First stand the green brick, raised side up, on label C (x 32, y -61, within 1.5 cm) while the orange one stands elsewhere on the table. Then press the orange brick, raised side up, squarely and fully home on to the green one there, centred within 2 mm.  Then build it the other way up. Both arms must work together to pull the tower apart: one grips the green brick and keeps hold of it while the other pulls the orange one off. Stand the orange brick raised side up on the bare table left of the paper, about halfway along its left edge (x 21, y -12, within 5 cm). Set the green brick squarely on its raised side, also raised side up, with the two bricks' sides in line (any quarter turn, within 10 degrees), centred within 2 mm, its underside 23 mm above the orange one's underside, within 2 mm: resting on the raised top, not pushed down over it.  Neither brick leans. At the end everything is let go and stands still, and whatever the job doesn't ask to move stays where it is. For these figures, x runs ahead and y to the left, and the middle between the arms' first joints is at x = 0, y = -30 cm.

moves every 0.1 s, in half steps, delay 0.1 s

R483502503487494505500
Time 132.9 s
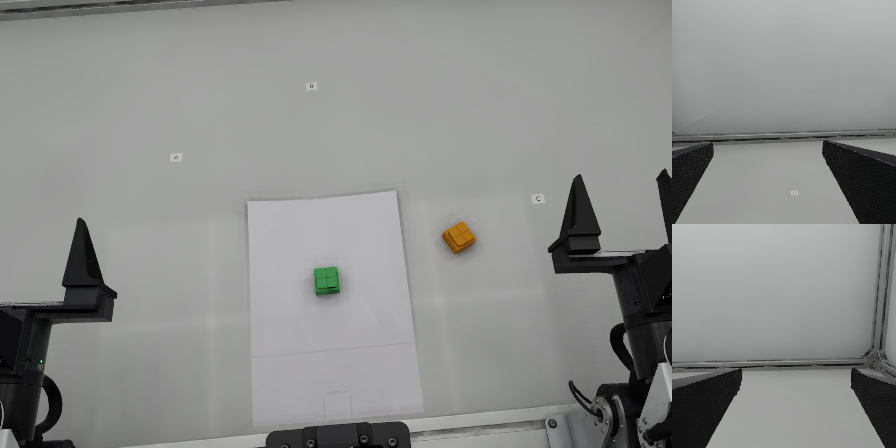C567 R574624318495502600600501505088 L426623304498498600600499502089

R466500506475486510500
R440500510459476516500
R426504512447472519500
R406510516438470515489
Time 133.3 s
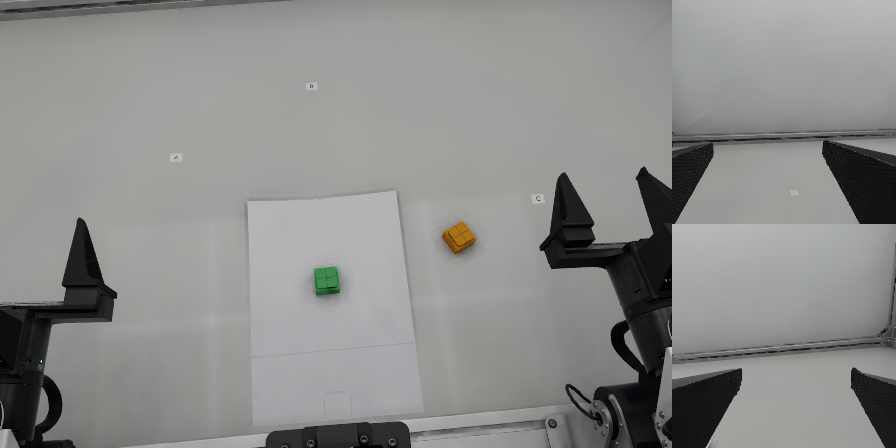C567 R566624319483523596598515513088 L426623304498498600600499502089

R398516519432472512489
R387528515431474505492
R381536513429476500500
R374548505428478493500
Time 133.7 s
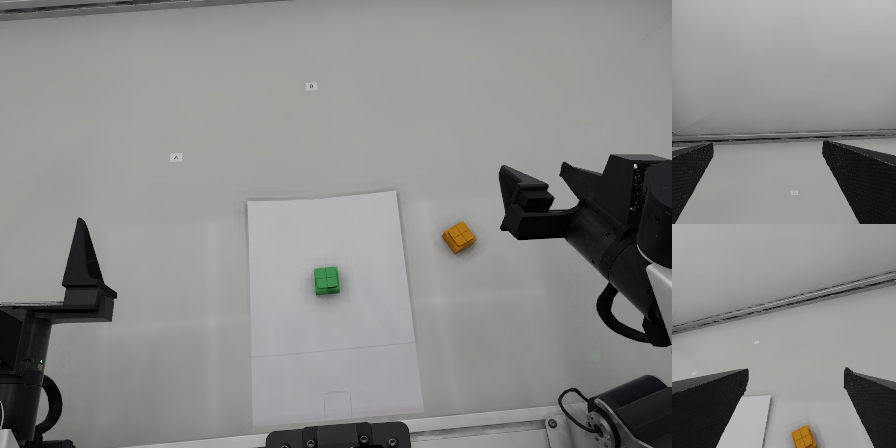C567 R547628321468559574594529518077 L426623304498498600600499502089

R369556501428480488500
R365572487430482480500
R363582478432484475500
R367594464439486469500
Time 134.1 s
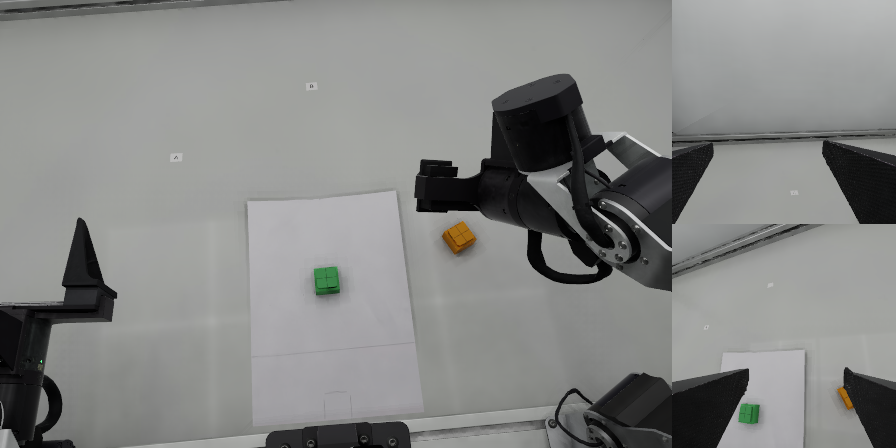C567 R526637320469586541595528512077 L426623304498498600600499502089

R374602454445488467500
R388606443452490462500
R401606438457490460500
R423586447467490467500
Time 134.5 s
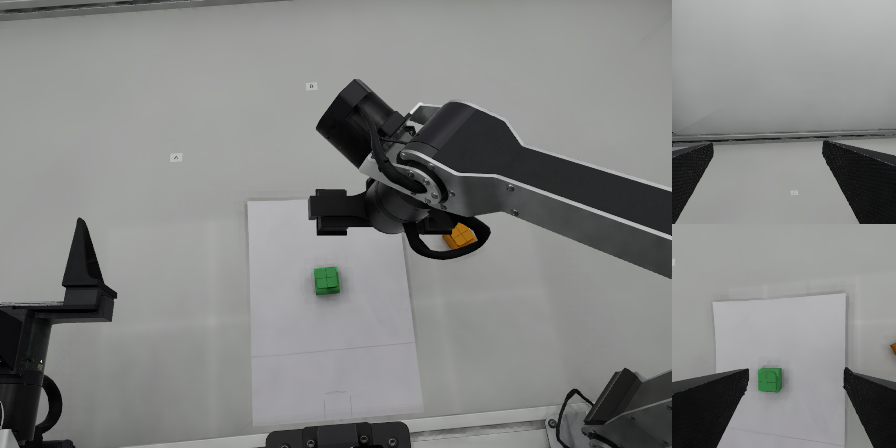C567 R507654311489599510599511509077 L426623304498498600600499502089

R443570458477492474500
R469542477487496485500
R483518490495498496500
R493504497
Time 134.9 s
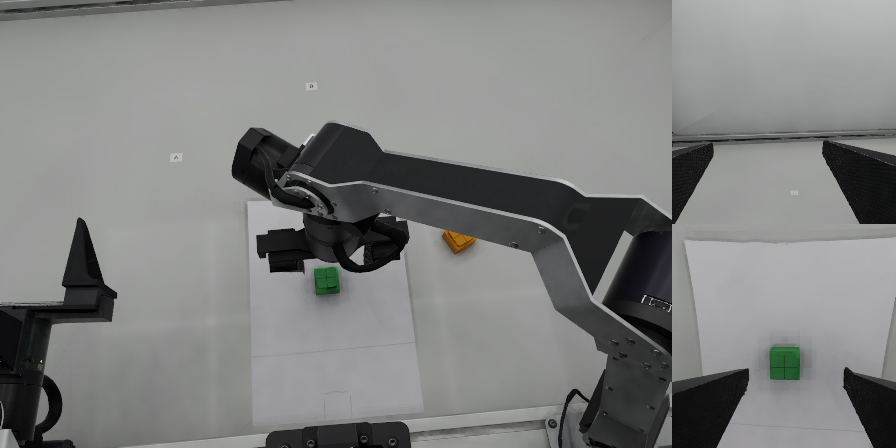C567 R500663306501600499599499512077 L426623304498498600600499502089

R494500499
R494500499
R494498499
R496498498
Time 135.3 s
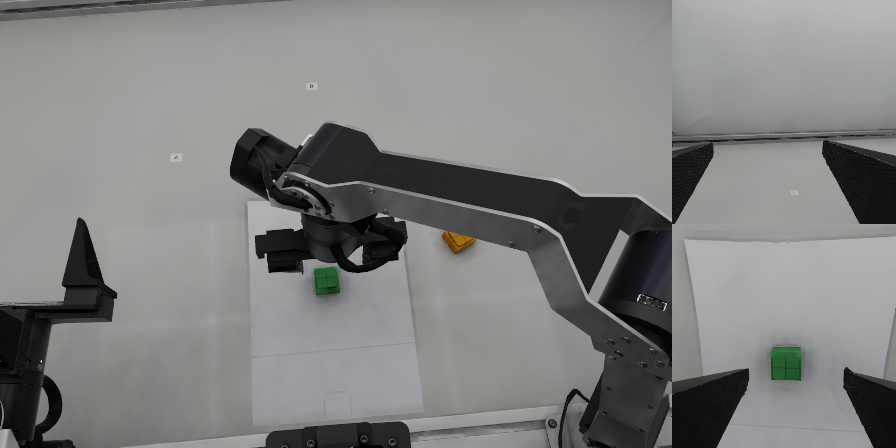C567 R500663306500600500599500511077 L426623304498498600600499502089

R498500499
hold
hold
R494522493500500500482
R488544488500498500482
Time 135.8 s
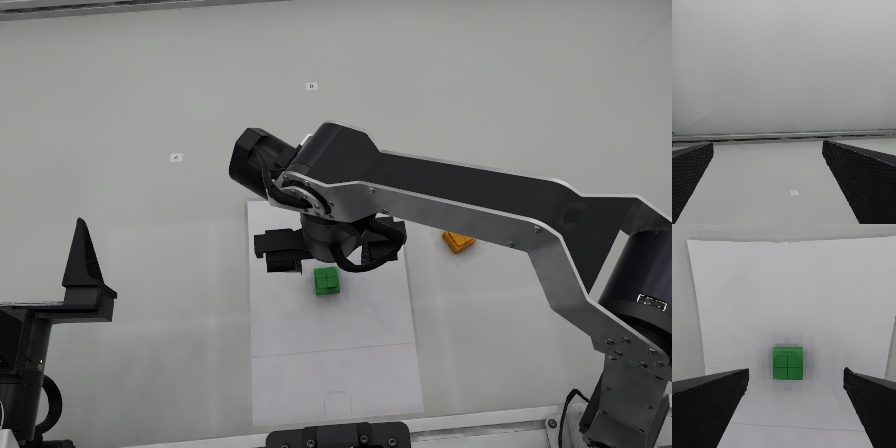C567 R499663306499600500599501511069 L426623304498498600600499502089

R493554488498498499489
R501556489
R504544495499500497488
R504534497499500497488
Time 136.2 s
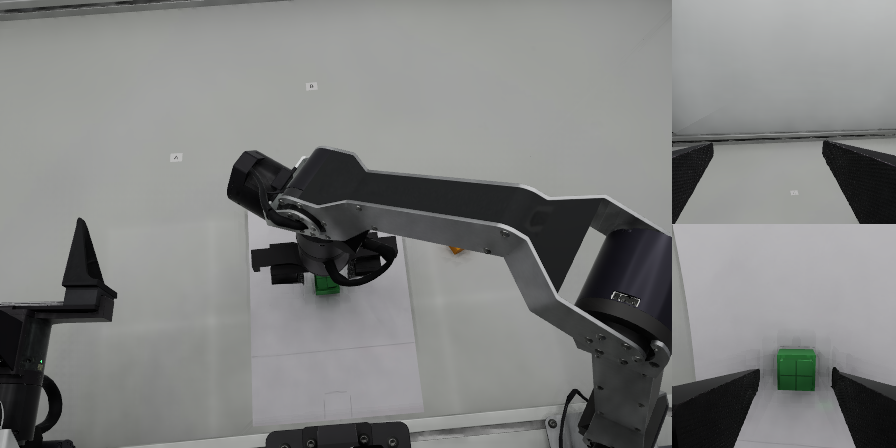C567 R498672304499600499599501512054 L426623304498498600600499502089

R503520499500500500460
R502510501500500500460
R502504501500500500465
R502502501500500500470
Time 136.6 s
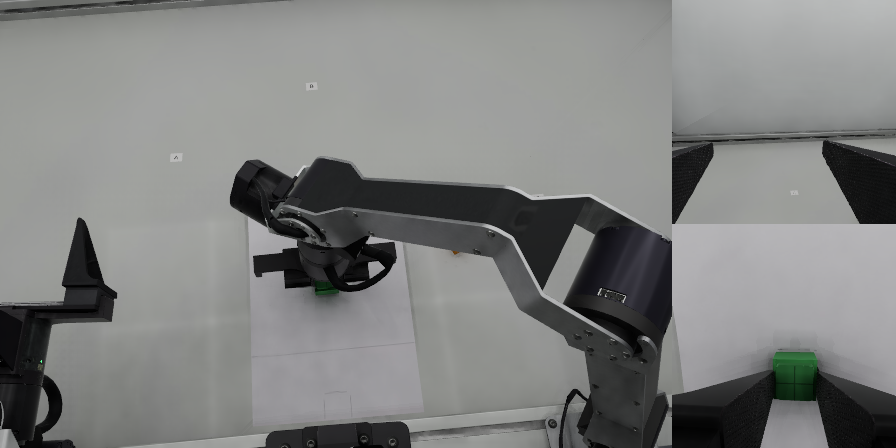C567 R498674304499600499599501512031 L426623304498498600600499502089

R502502501501500498470
R502502501501500498470
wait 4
R500486500
R500468500
R510444507499502502490
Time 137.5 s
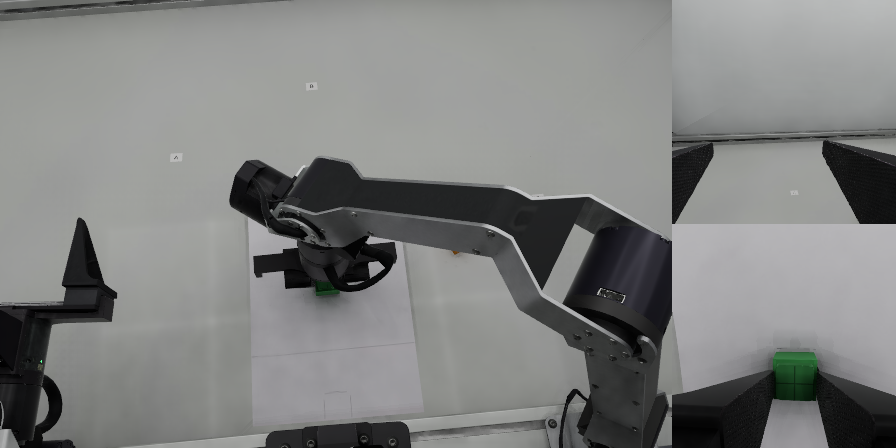C567 R498673304501600498599499512031 L426623304498498600600499502089

R518428513501504503490
R562440533503532504490
R601464554505556504490
R634484563501568503490
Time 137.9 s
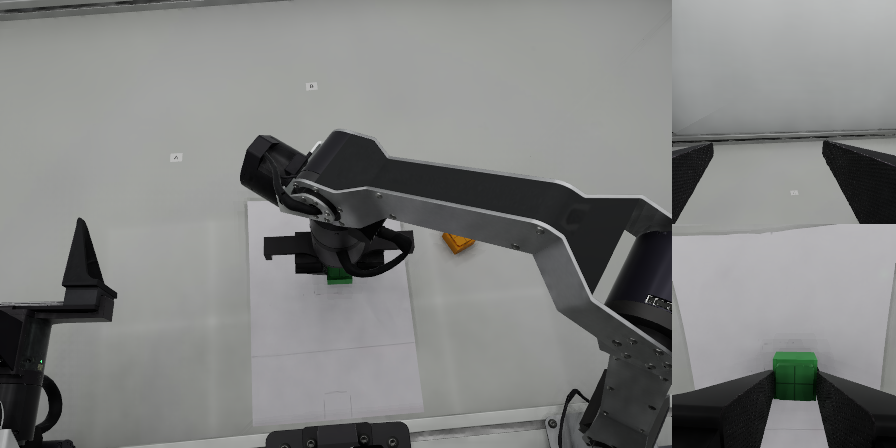C567 R508664308501600498600499495031 L426623304498498600600499502089

R642490564501568503490
R643490567504568502490
R644492565504568502490
R644492565502568501490
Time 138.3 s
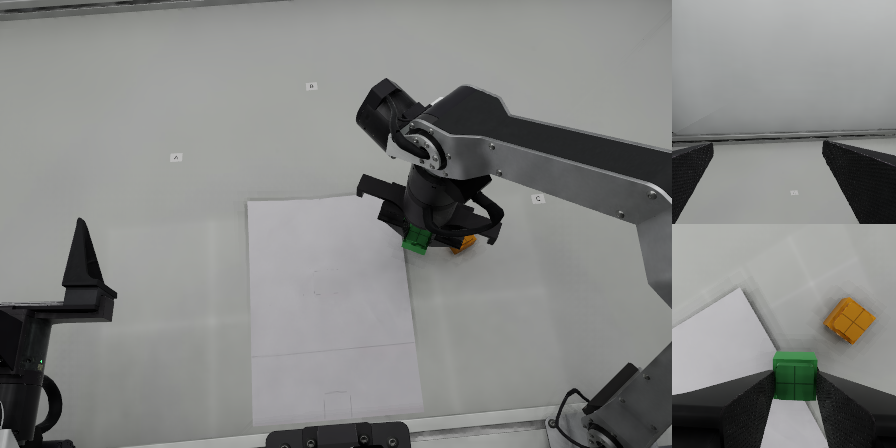C567 R534664318501600498588499453031 L426623304498498600600499502089

R645494563501570503490
R645494563502570501490
R644496561502570501490
R618506551502554501490
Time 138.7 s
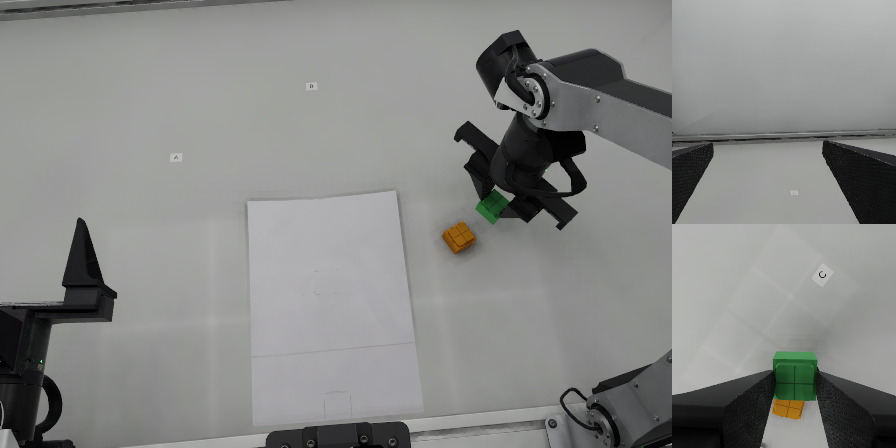C567 R556663328500600499564499423031 L426623304498498600600499502089

R594520540502540501490
R561540524500522500490
R541552517500510500490
R523546507
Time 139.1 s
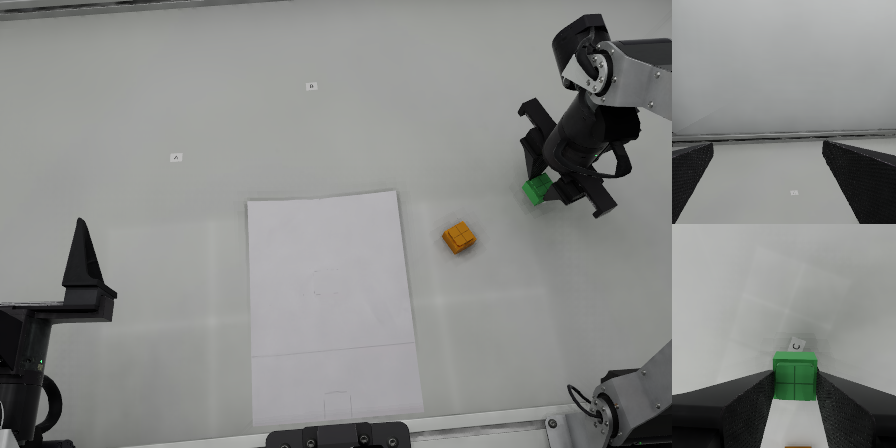C567 R572669336499600501545501411031 L426623304498498600600499502089

R515536500
R509524500
R506518501
R504510500
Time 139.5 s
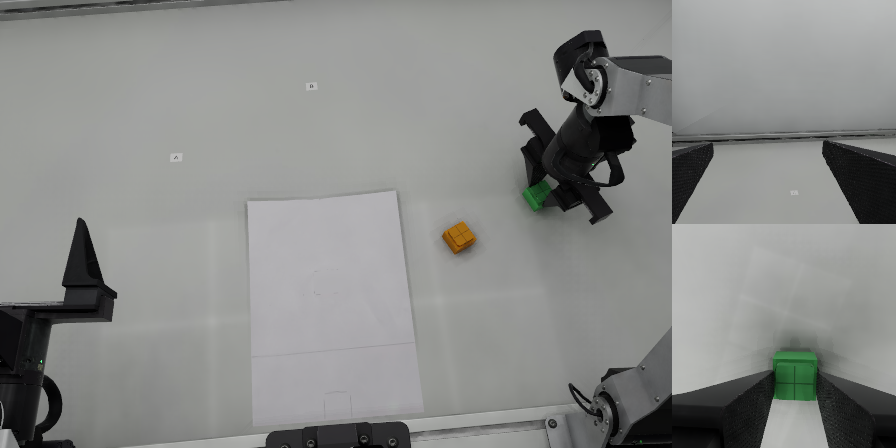C567 R573674336499600500544500410031 L426623304498498600600499502089

R504508500
R504508500
R504508500
R504508500
R504508500
R505508498
R504508500
R504508500500500500522
R505508498500500500522
R504508497500500500518
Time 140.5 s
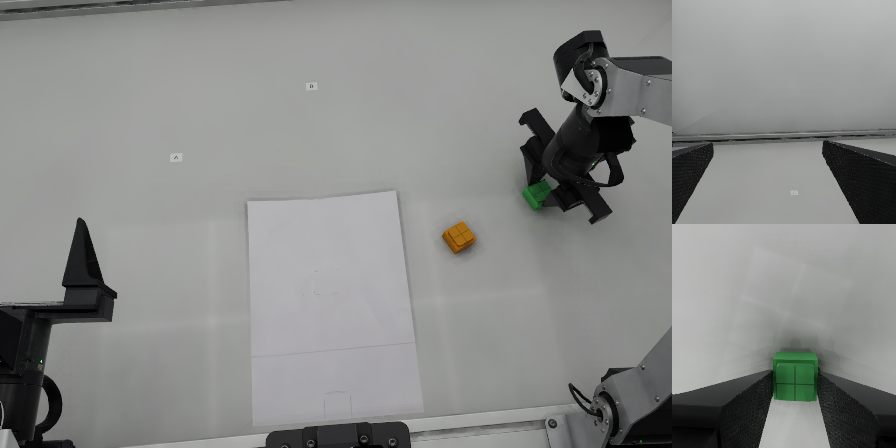C567 R573675336499600500544500410049 L426623304498498600600499502089

hold
R504498502
R502496501
hold
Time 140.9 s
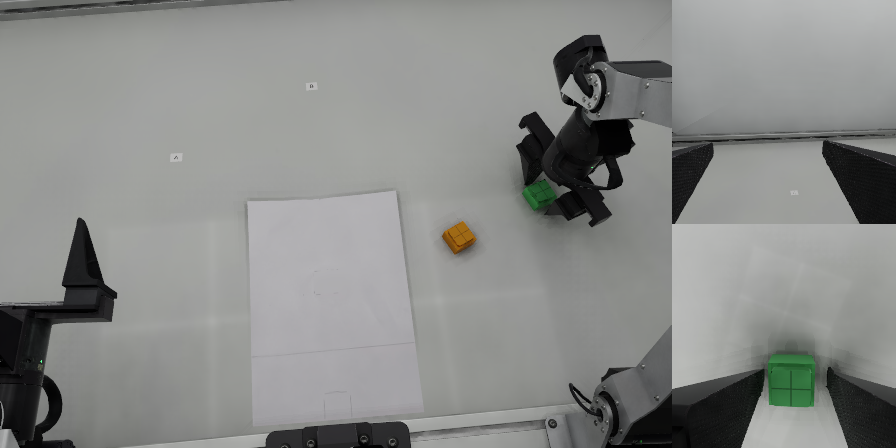C567 R574675336499600500544500410051 L426623304498498600600499502089

R500474500
R498450499
R474428490502498501506
R447416482504496502506
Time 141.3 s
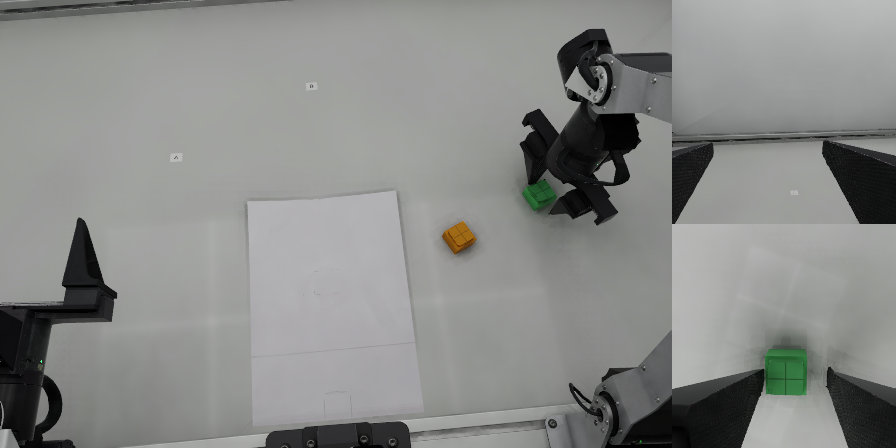C567 R573669334500600498543499410053 L426623304498498600600499502089

R414440462502490501512
R392468452504488500509
R388488443502486501512
R391494440500484500508
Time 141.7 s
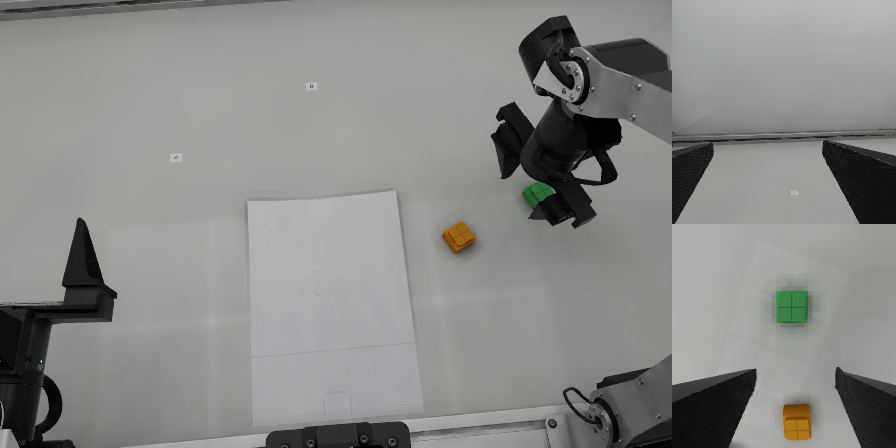C567 R556662326500600500546500411067 L426623304498498600600499502089

R414496453500488500508
R433496464500488500505
R464498479500492500500
R485498489
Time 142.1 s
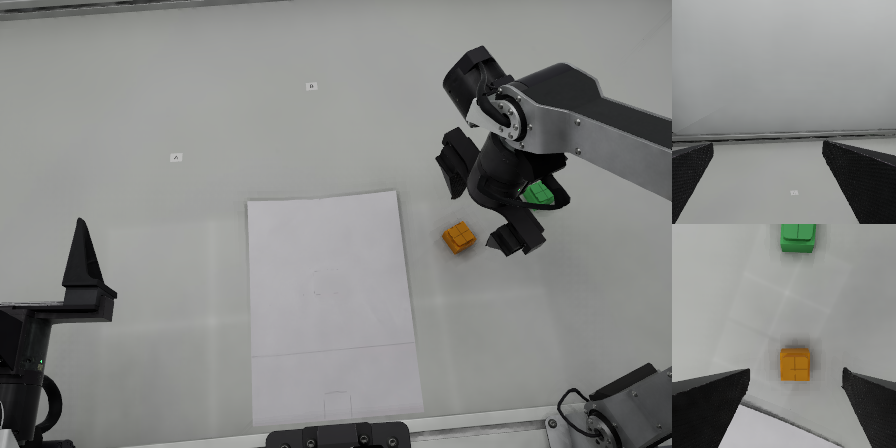C567 R544661320500600500552500414075 L426623304498498600600499502089

R495498496
R497498496
R496498498
hold
hold
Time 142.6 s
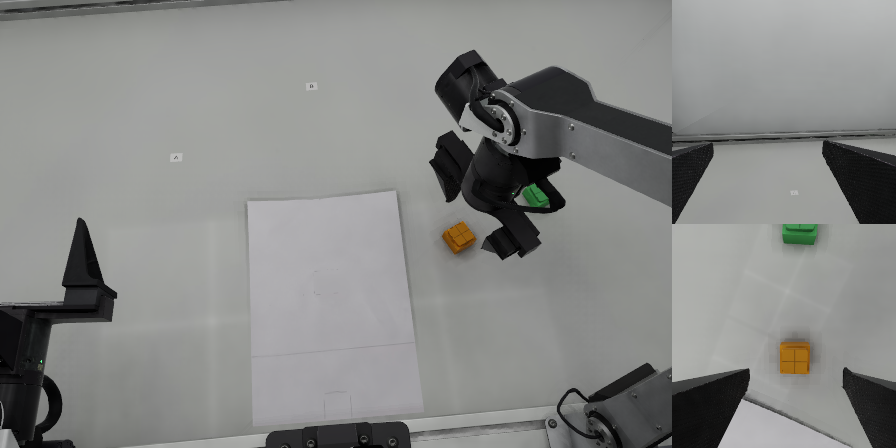C567 R543661320500600500552500415075 L426623304498498600600499502089

hold
hold
hold
R500524500500500500484
R499548502500500500484
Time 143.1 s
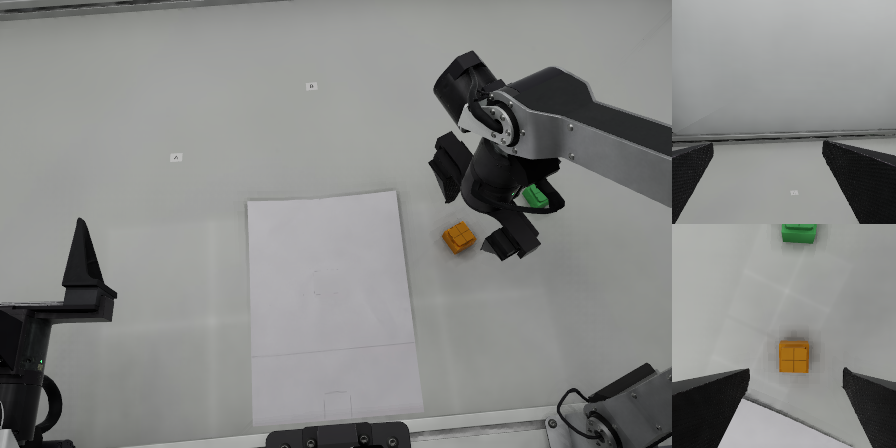C567 R543662320499600500552501415070 L426623304498498600600499502089

R501560498500500500489
R503560495
R503548495496500498490
R502536496496500498491
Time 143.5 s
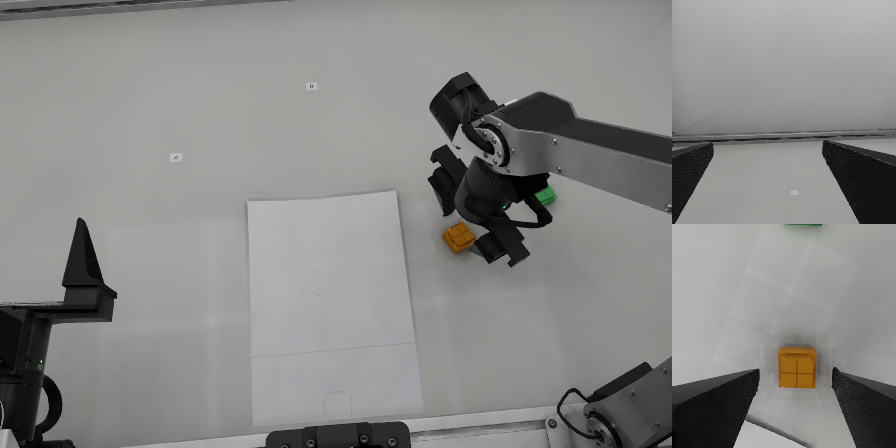C567 R543670320499600501552501415057 L426623304498498600600499502089

R501522498498500499460
R501510498500500500460
R500504500500500500462
R500504500500500500470
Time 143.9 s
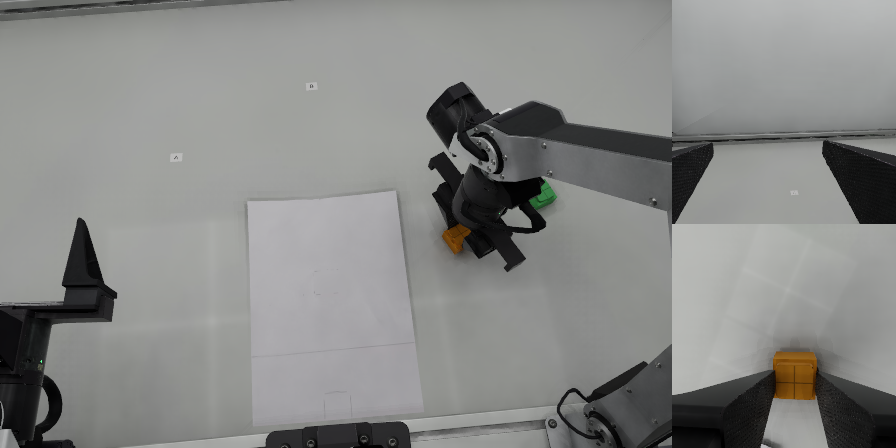C567 R543673320499600500552501415031 L426623304498498600600499502089

R500504500500500500470
R500504500500500500470
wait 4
R504474502
R505446503
R537432529500504500490 L523498513494514504500
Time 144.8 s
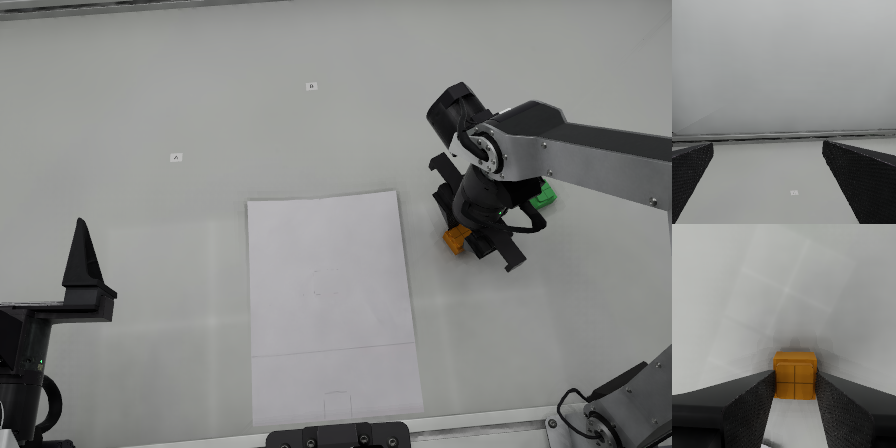C567 R544671318500600498552498415031 L426623304498498600600499502089

R565428559504508502490 L544498523490526507500
R592456576504516502490 L574502541485542508500
R602478579504518502490 L596502554482552511500
R592496558502516501490 L609520560480558510500
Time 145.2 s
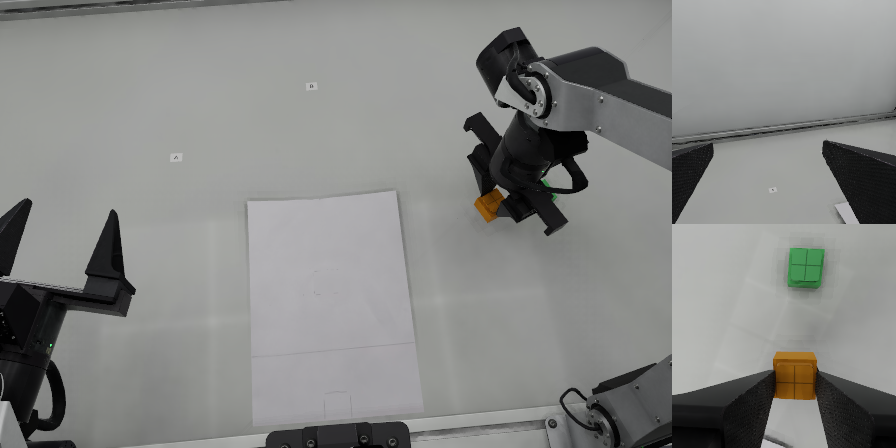C567 R557661331499600501549502413031 L438624312523509597597504477089

R578506536498512499490 L612528559482560509500
R558510518498506499490 L608548553483558508500
R548512511 L606560547486556507500
R533512505 L600574531488552503500
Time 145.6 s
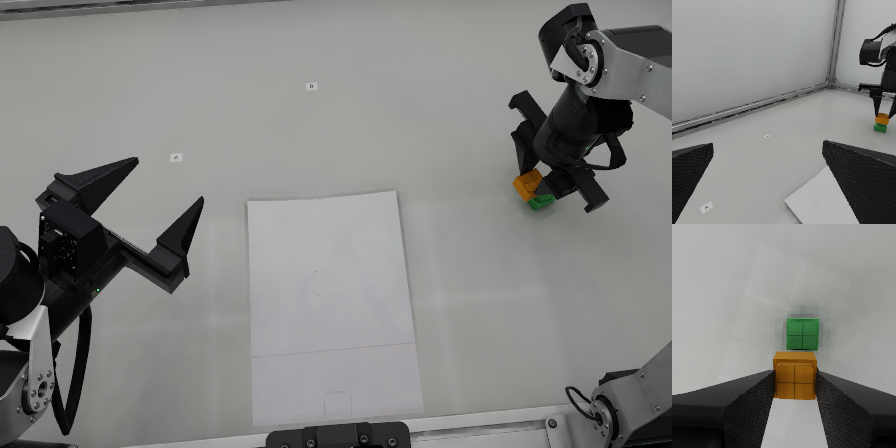C567 R568663335499600500545501411031 L460633322558521578580504440089

R522510501 L594582522488550501500
R513510500 L570570511491540500500
R513510501 L552552507494528499500
R509506500 L527520504500514500500
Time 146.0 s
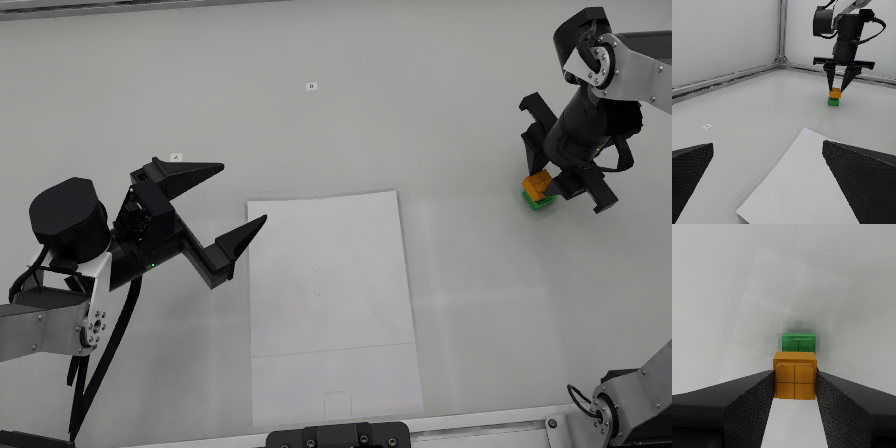C567 R571665336499600501545501411031 L474647325577527558560499420089

R507502499 L513504501502506501500
R504500500 L504498500
R504498502 L504498500
R504498500 L504498500
R504498500
R504498500
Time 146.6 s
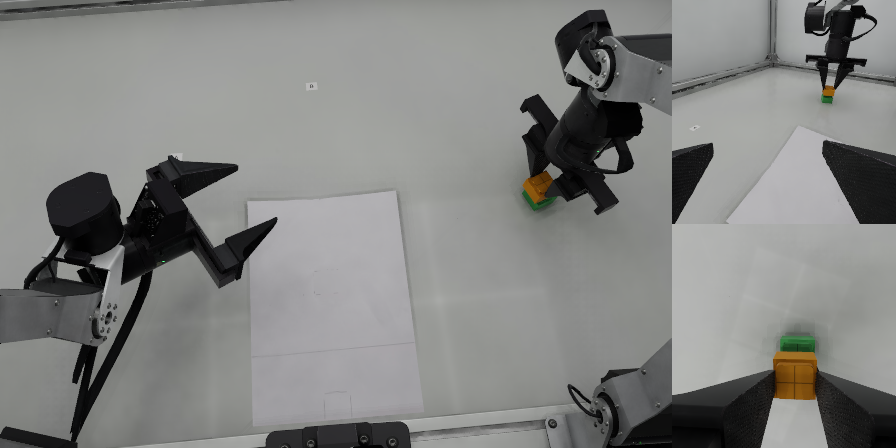C567 R571666336499600500545501410031 L476648325578527556558499419089

hold
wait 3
R502502501
R504504502
R504506500
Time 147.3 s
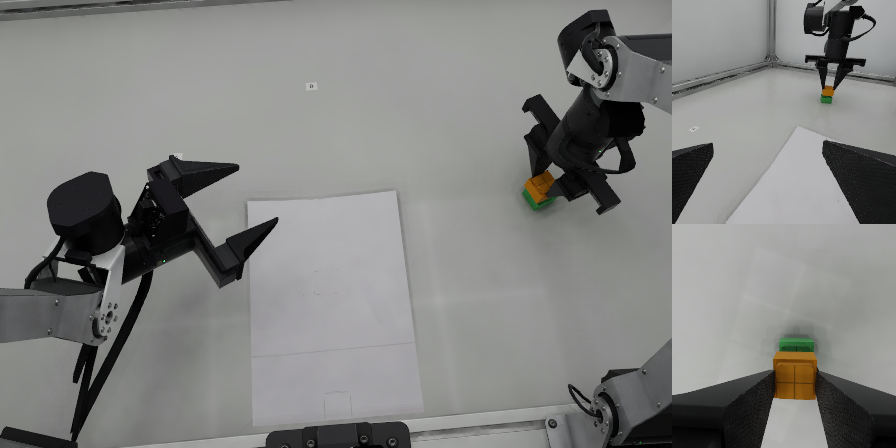C567 R572666336499600500545501410031 L476648325578527556558499419089

R504506500
R503506499
R501504498
hold
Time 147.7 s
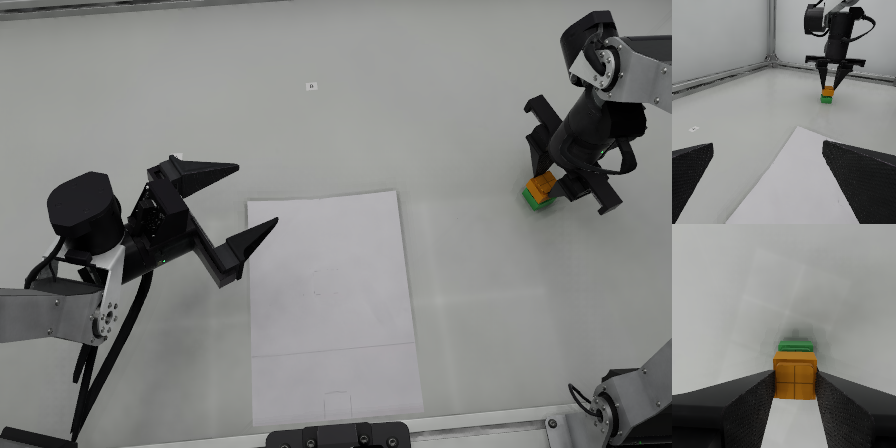C567 R572666336499600500544501410031 L476648325578527556558499419089

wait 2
R504502502 L529508500500502500500
R508504502 L558514503499506502500
R506504501 L599528505496508503492
R502504501 L624530509496510505492
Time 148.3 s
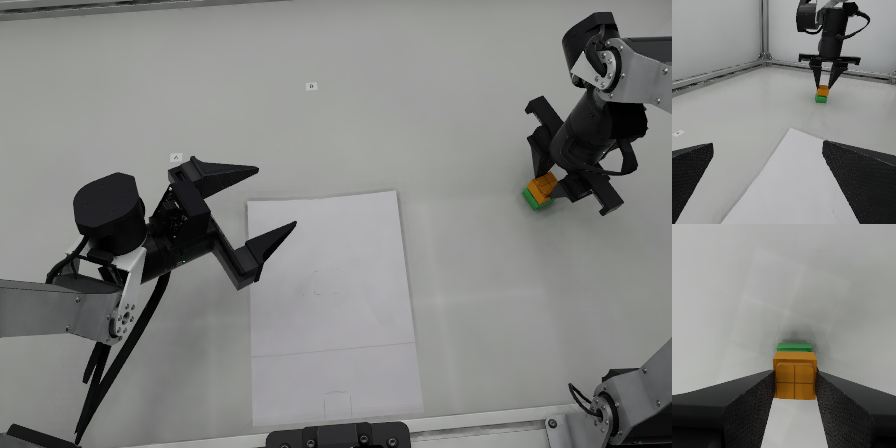C567 R573667336499600500545501410031 L486650326580528553556500417086

R500504500 L641534506497512505490
R500504500 L641532511498510504494
R501506498 L642532509498512504491
R500506500 L643530512498512504494
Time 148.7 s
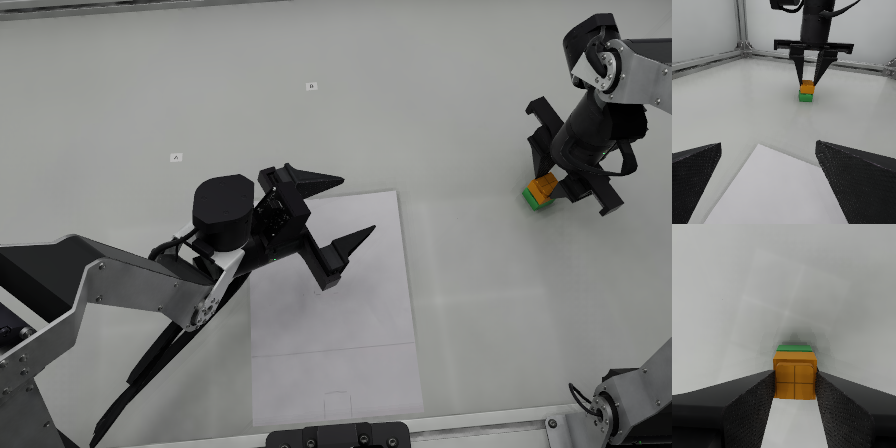C567 R573668336499600500544501410031 L514658326583532545548500412074

R500508500 L643530516498510504492
R500510500 L644530519499508502495
R501512498 L642530522
R501514498 L640528526
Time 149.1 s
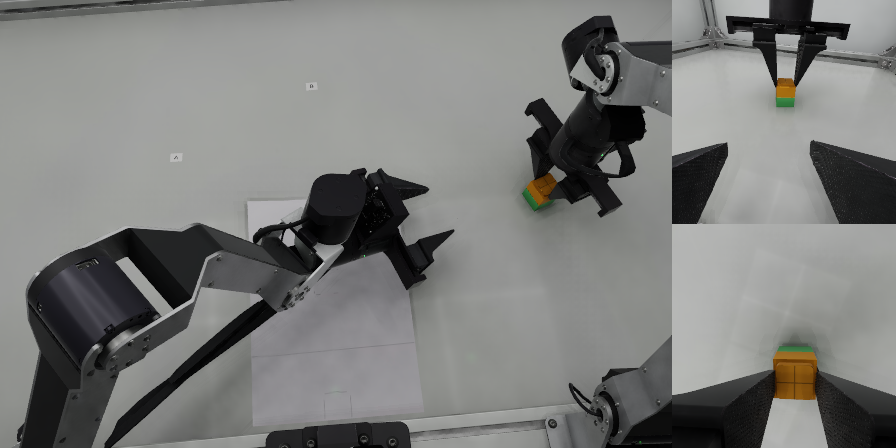C567 R573668336499600501544501410031 L541665328585535539542500409067

R501512498 L612520524
R501512498 L587510521
R501508498 L545500517
R501504498 L516492514
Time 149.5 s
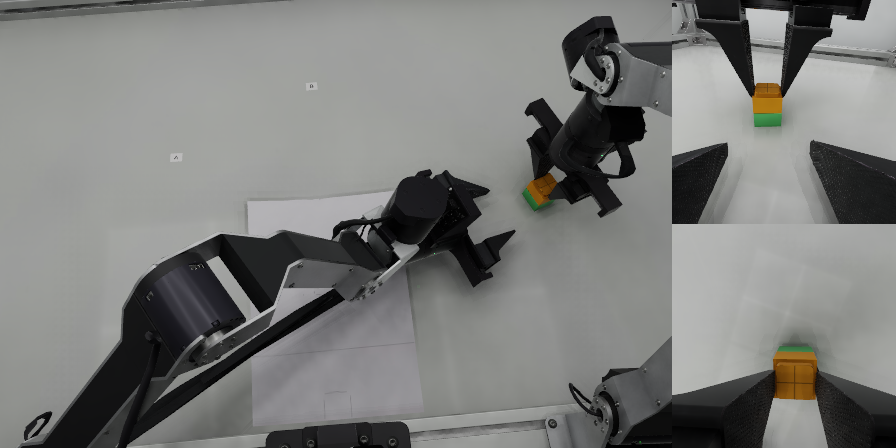C567 R573668336499600501544501410031 L559669331585534539542500409067

R501504498 L499500506
R501506498 L496504505
R501506498 L496502505
R501506498 L496502505
R499506497 L496502505
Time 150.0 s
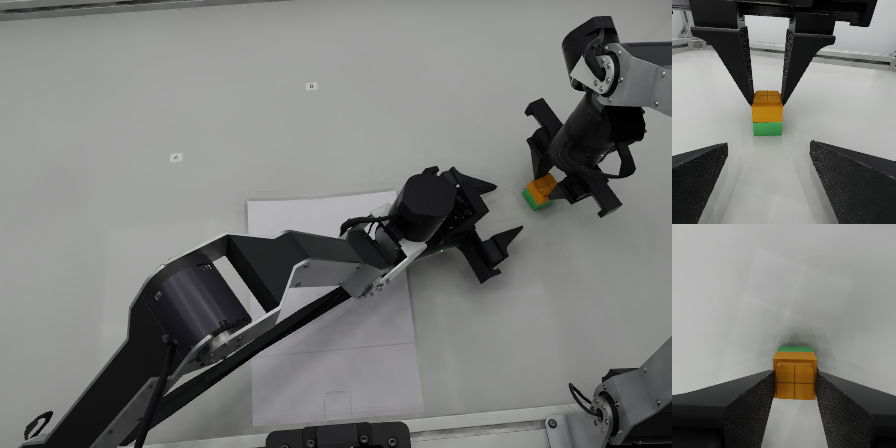C567 R573668336499600501544501410031 L559669331585534539542500409067

R499506497 L498502504
R501506498
R501504498
R501504498
R501506498497500501519
R501506498497500501519
R501506498498502499516
hold
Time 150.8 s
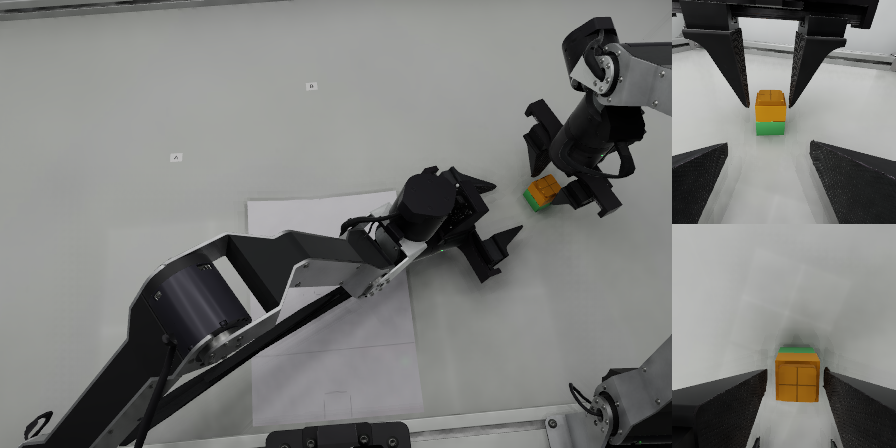C567 R573669336499600500544500410048 L559669331585534540542500409067

hold
R497496501
R497496501
L516508508500500500495
R500496500 L534518518500498500495
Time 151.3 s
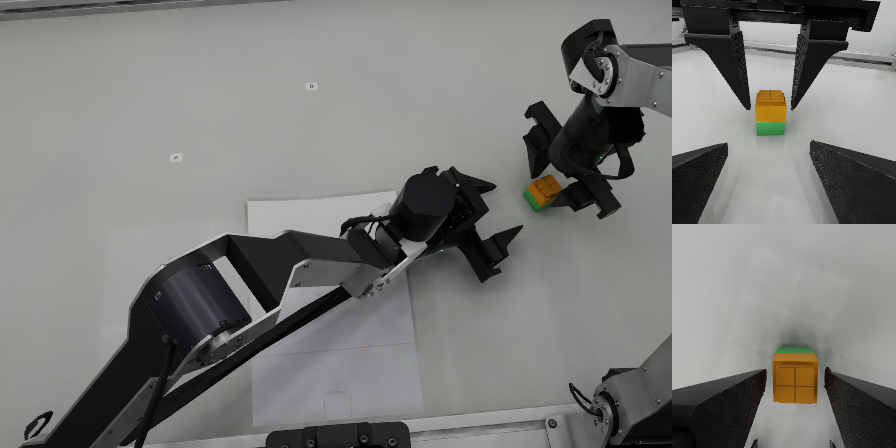C567 R573670336499600499544500410048 L560669332585534540543500410066

L543522522500498500493
L544520519500498500495
L539508512
L532500508
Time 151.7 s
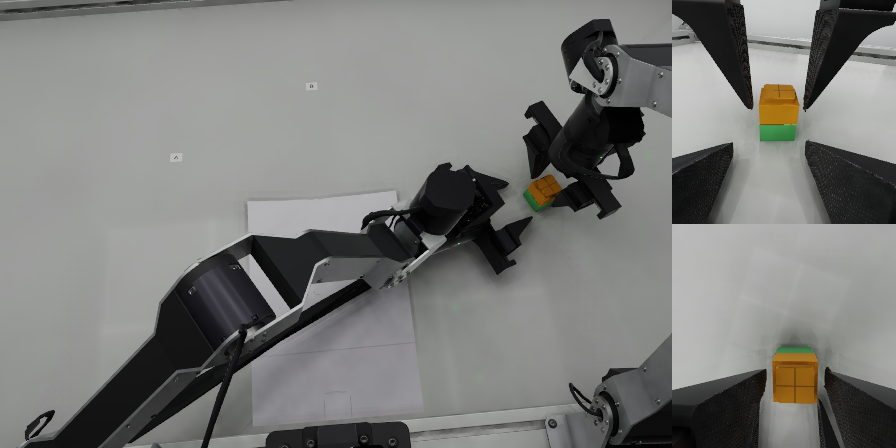C567 R573670336499600499544500410048 L565674336584535542545499411059

L527500508
L525502507
L516502503
L510500498
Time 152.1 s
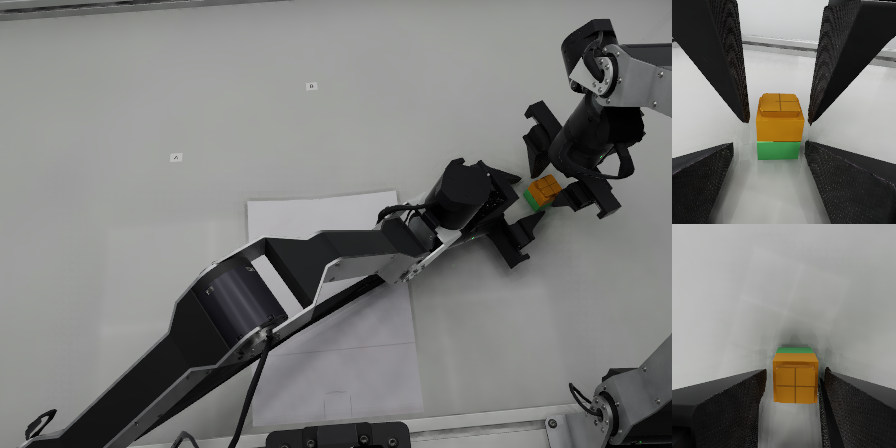C567 R573669336499600500544500410048 L570674338584535542545500411059

L504498497
L503502495
L503502495
L503502495
L502502496
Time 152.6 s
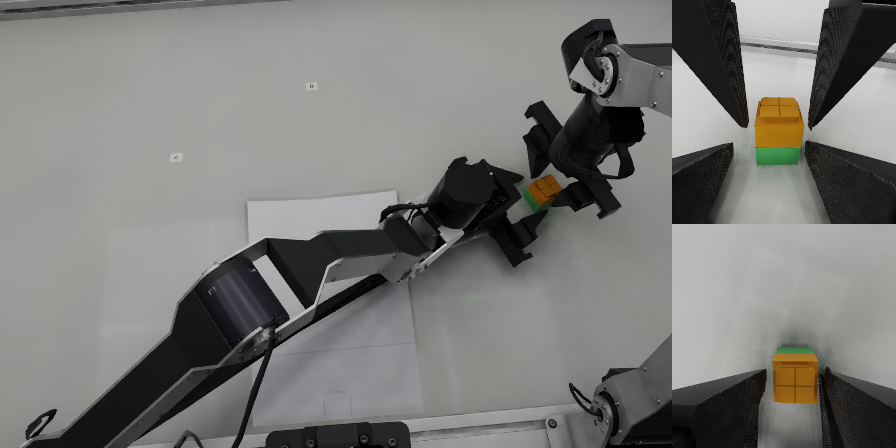C567 R573669336499600499544500410048 L570673338584534542545500411059

hold
hold
hold
R500500500500500500494 L502504496500502500483
R499500502500500500494 L503508493500502500483
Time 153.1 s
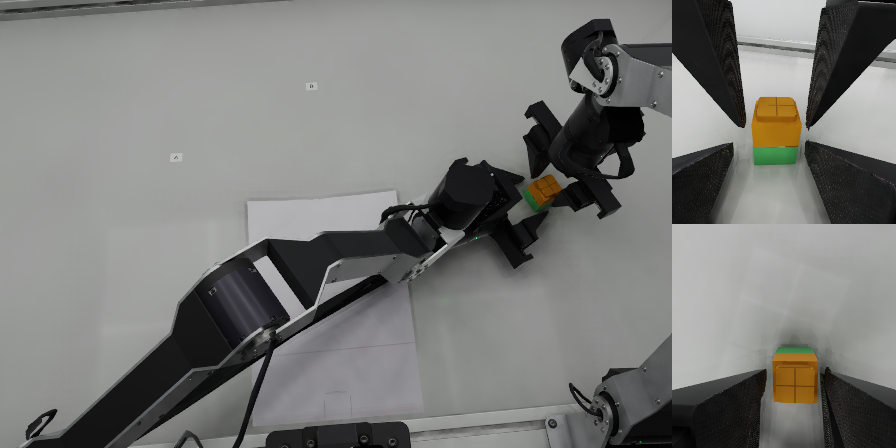C567 R573669336499600499544500410046 L571674338584534542544500410052

R499500502500500500460 L503506493500502500460
R500500500500500500460 L504502495500502500460
R500500500500500500470 L501500498500500500470
R500502500500500500470 L500500500500500500470
